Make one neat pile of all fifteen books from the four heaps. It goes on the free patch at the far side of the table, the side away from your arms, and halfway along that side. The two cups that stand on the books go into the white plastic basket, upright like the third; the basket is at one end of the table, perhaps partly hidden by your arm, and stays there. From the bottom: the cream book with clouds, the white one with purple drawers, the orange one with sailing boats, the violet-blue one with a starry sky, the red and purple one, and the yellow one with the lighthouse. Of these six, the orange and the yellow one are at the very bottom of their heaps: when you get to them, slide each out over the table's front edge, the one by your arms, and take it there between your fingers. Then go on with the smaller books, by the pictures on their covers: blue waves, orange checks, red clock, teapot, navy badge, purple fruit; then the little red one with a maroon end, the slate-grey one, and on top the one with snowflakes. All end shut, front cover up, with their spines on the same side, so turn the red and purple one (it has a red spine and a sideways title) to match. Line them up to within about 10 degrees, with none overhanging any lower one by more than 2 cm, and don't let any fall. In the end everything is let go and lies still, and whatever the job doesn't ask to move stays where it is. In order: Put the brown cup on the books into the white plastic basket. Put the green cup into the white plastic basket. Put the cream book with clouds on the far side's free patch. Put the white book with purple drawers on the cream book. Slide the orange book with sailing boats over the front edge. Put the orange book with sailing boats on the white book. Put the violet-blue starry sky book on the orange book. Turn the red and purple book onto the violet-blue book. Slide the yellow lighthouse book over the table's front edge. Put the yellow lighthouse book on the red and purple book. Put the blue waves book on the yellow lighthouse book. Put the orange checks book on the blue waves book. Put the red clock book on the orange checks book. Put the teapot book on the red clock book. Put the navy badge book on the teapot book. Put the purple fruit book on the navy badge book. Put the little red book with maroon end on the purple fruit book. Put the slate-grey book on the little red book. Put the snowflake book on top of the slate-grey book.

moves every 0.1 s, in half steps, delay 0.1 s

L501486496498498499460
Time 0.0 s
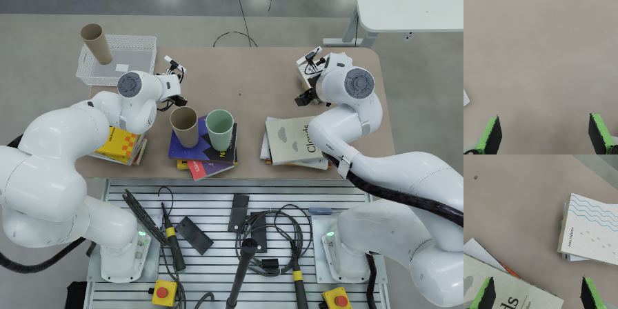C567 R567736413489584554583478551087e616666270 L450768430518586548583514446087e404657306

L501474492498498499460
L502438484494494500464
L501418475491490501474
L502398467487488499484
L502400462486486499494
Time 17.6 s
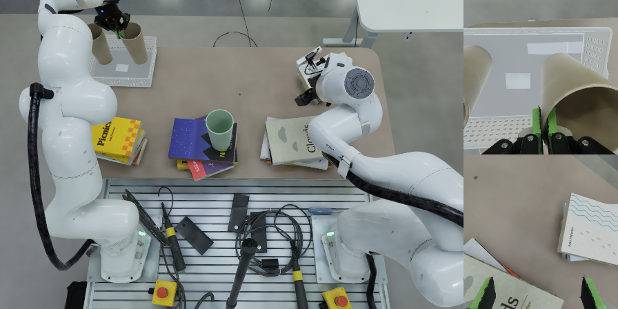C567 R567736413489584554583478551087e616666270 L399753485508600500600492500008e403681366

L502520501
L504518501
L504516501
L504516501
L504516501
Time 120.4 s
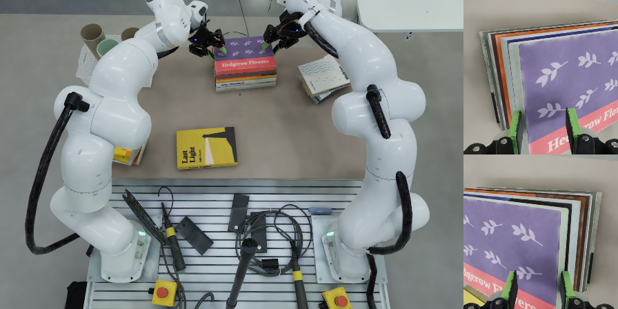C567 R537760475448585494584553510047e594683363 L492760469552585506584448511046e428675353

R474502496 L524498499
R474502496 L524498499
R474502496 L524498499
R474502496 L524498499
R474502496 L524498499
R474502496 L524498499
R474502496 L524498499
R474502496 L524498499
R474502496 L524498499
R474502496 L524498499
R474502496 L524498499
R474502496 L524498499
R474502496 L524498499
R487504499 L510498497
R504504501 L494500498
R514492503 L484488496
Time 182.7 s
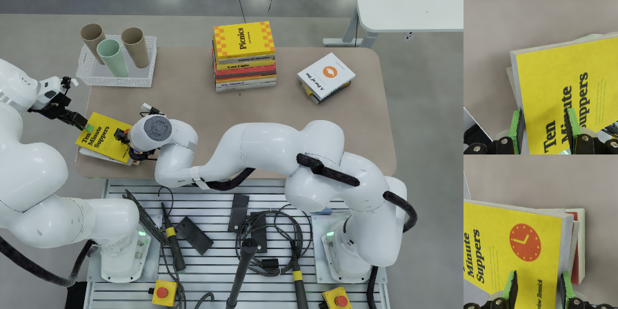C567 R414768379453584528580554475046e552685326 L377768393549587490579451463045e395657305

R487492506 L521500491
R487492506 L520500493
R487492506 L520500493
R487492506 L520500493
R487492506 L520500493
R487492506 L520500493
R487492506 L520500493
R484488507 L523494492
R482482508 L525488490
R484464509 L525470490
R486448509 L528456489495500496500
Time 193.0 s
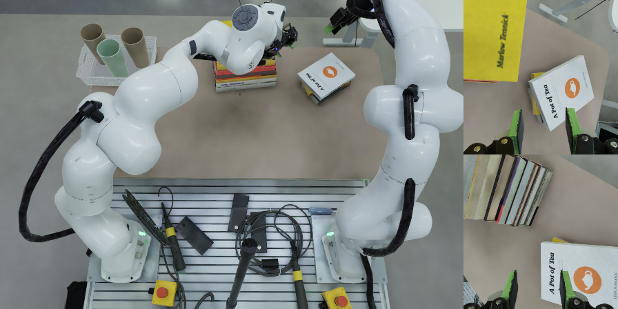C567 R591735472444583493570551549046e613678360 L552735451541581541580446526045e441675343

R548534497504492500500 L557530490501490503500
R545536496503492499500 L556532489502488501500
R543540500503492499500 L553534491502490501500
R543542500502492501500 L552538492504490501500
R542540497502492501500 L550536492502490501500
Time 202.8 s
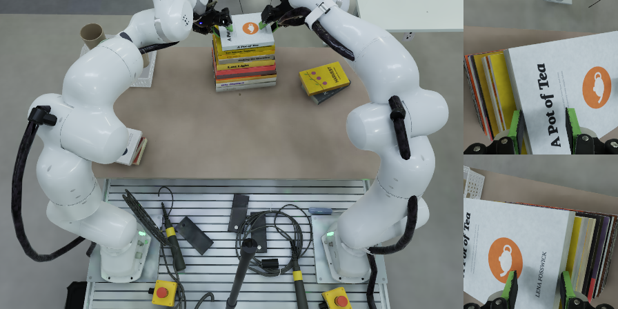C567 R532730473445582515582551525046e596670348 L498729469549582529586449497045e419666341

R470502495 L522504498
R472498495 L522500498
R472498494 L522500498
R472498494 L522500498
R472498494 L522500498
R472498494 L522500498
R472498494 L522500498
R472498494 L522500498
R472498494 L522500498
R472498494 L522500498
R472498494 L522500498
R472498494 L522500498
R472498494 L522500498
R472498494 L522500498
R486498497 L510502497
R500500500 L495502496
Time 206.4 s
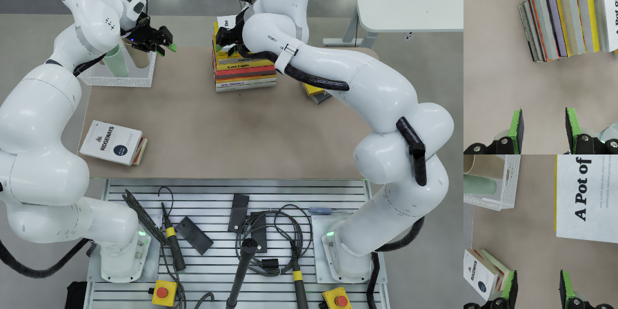C567 R492722440445582517584554511046e593662330 L450722439553583517585448489045e403657310

R449512461500506500500 L447510466498504499500
R449512459498506499500 L449510465500504500500
R449514459498506499500 L450512463500506500500
R451512461 L447516466500506500500
R452516464499506502500 L449516465498506499500
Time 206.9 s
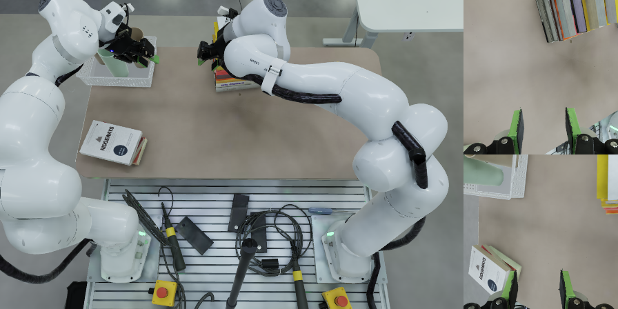C567 R479725429446582518584554507046e591662327 L436725430553583513584448486045e401657303

R449518461497506501500 L448516467
R448520463498506499500 L448518467499504502500
R447520464 L449520465499504502500
R449522465498506499500 L451518466498506499500
R452522464497506501500 L450520468
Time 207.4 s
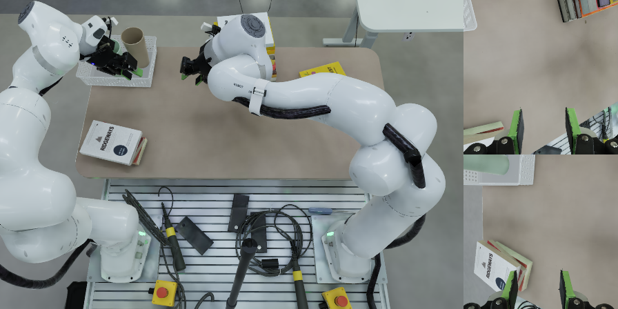C567 R465731418446582518584554502046e587663327 L423730421554584509584448484045e399658297

R450520463 L450522468499504502500
R450522463499504502500 L451522466499506502500
R449524465498506499500 L451520466
R449522465498506499500 L448520469498504499500
R447520464497506501500 L451522466500504500500
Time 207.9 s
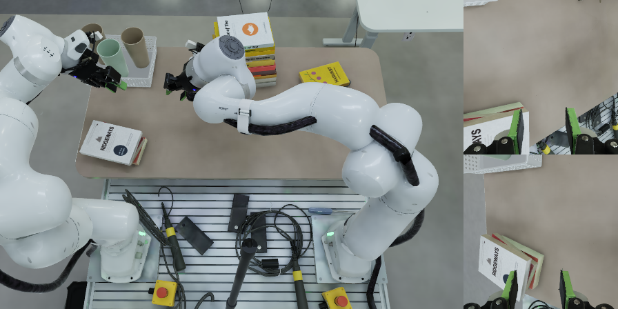C567 R453737407447583519584554499046e582665327 L410736413553584506584448482045e397658293

R447520464497506501500 L452520469500506500500
R449522465 L450522468500506500500
R447520464500506500500 L450520468497504501500
R449520465497506501500 L450520468497504501500
R449522465498506499500 L451520466
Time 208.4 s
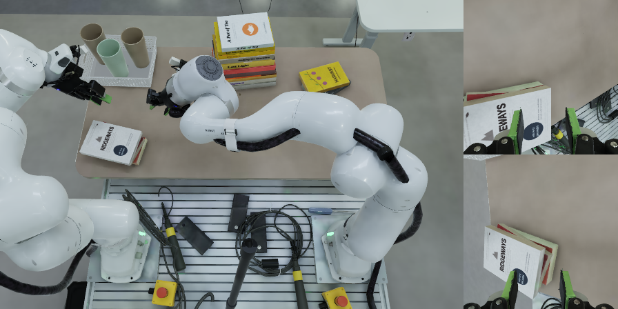C567 R441742398447582520583555495046e575668328 L398741405553585503583449480045e397659291

R448522467498506499500 L450522468500504500500
R447522466 L450522468500506500500
R447522464499504502500 L452522469499506502500
R450520468499506502500 L451520470499504502500
R470512484 L470512482
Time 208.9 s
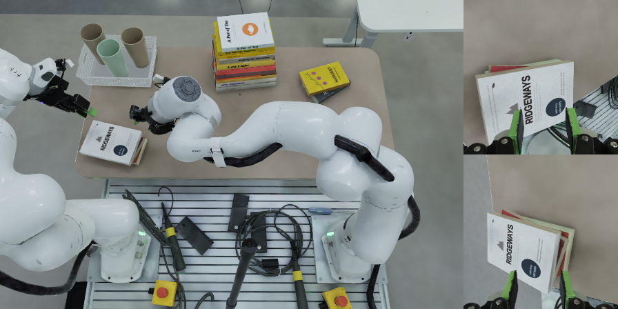C567 R427748386447582520583555490046e567673328 L384748395552585499583449477045e396659290

R473510485500504500500 L476510484500504500500
R475508488 L475512486
R467514479498504499500 L468514483
R477510487 L477508487501502498500
R484506496 L487506490
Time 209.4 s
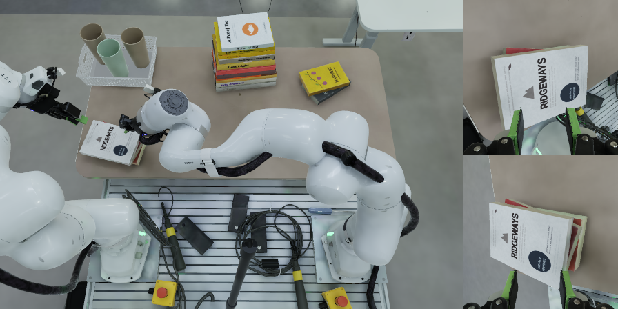C567 R420751381448583521582555488046e562676327 L378750391552585498582449476045e395659291

R488504493 L487506495
R485508490 L483506493499502502500
R487506495 L485506494
R488504498499504502500 L489504496
R487504495 L487504495
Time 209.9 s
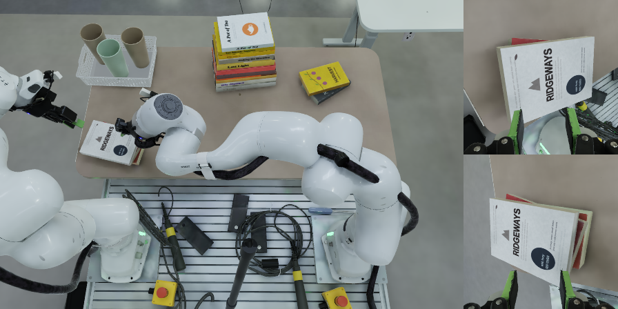C567 R417752379448583521582555487046e560677327 L375752389552586497583449475045e395659291

R486506492 L487504495
R490504498 L493502497
R497500503
hold
hold
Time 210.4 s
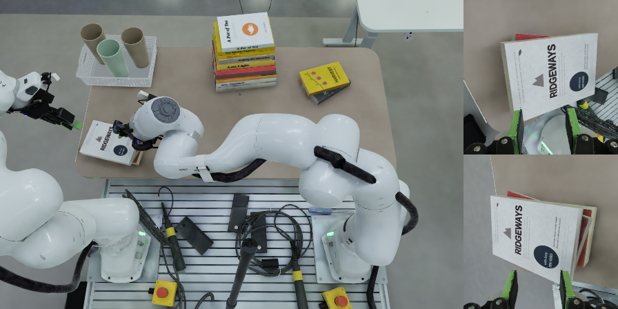C567 R416753378447582521582556487046e558679327 L374752388552586497583449475045e395659292

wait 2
R499512502 L499512504500502500500
R499524504 L500524506
R498546506500502500500 L503546510498502499500
R495556507500504500500 L506556511
R496562505 L505562508501502498500
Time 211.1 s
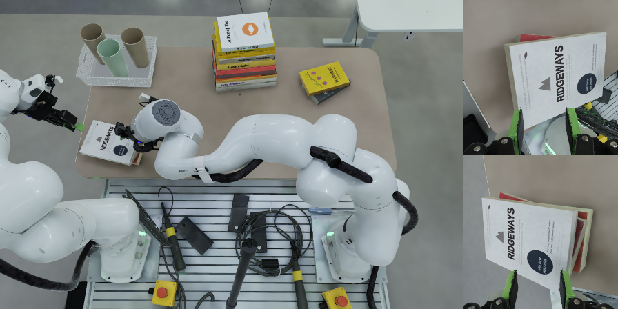C567 R416761379448583522582555485046e556680328 L374760389552586495582449474045e394658296

R494556504 L504558506
R497532503 L504534501
R497526503 L504528501
R496526500 L504526501
R496532500 L504532501
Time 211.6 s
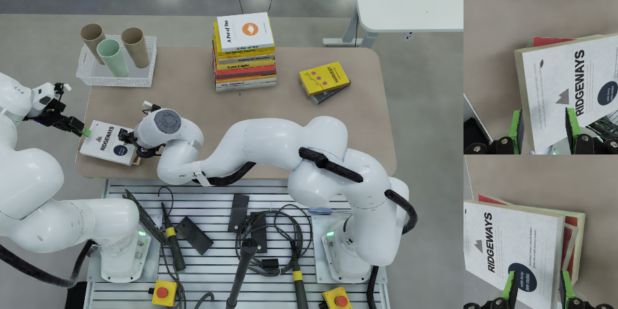C567 R415771380449583522582555485046e553684329 L374771389552585495582449473045e394658301

R488518504 L513518501
R483500504 L518502498
R481496505 L519498495
R486500503 L515498495
R488500504 L515500495
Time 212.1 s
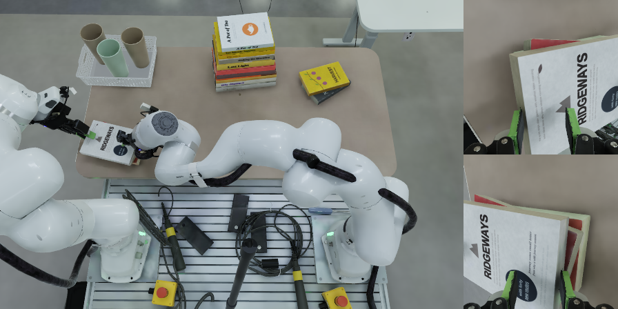C567 R412773380448583522582555485046e550687329 L378773389552585495582449473045e394658301

R489496502 L517500494
R483494504 L523500492
R484494502 L523500492
R486494503 L521498491
R486494503 L521498491
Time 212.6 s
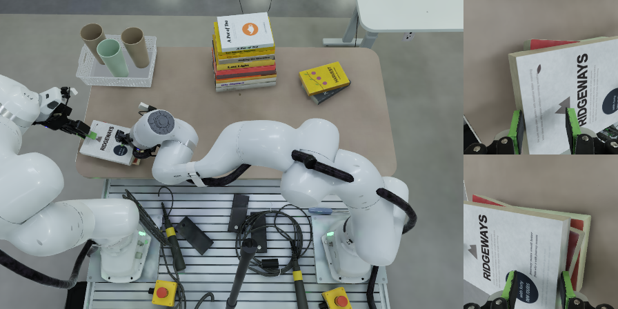C567 R412773380450584522583553485046e550688329 L378773389550586497583451473045e394658298

R486494503 L521498491
R486494503 L521498491
R486494503 L521498491
R486494503 L521498491
R486494503 L521498491
R486494503 L521498491
R486494503 L521498491
R486494503 L521498491
R486494503 L521498491
R486494503 L521498491
R483484504 L523490492
R483476504 L523482492
R488456508 L530460495
R494440510 L537446497
R508434523502498505500 L552442505498500495500
R519440529502496507500 L562448511496498494500
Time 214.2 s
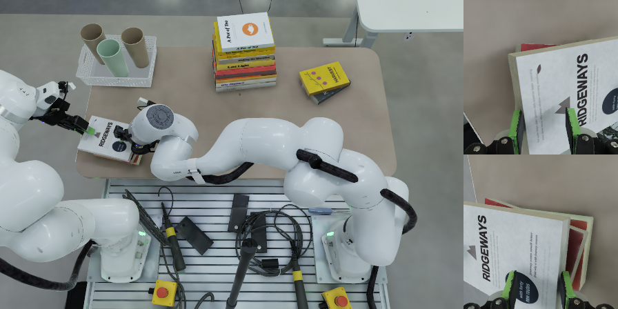C567 R413766382451584522583553485046e553685329 L379765390550587498583451473045e395658295

R533438541502494507500 L577444523497498492500
R540430546502494507500 L585436529497498492500
R545422550502494507500 L590428533497496492500
R547422546502492507500 L591428531497496492500
R546424548502492507500 L591428531497496490500
